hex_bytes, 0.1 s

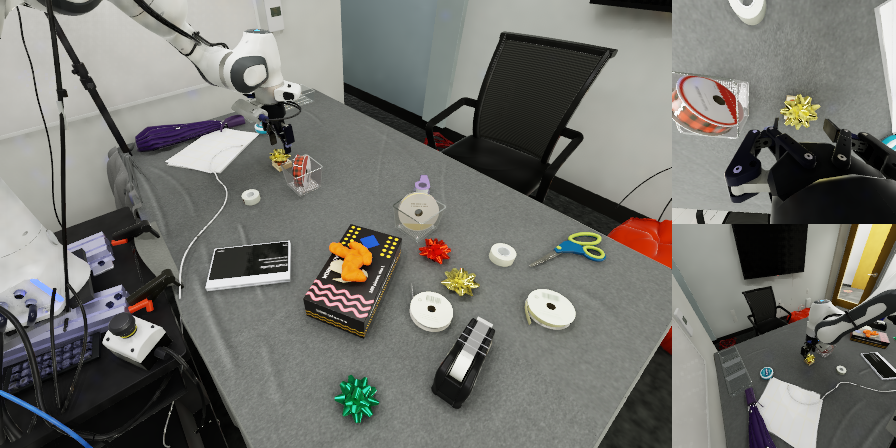R -211 546 966, 1 100 2, -65 0 76, 80. Camera 611, -4 68 73, 100 5 0

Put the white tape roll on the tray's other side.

8987AC7D58007F9800153
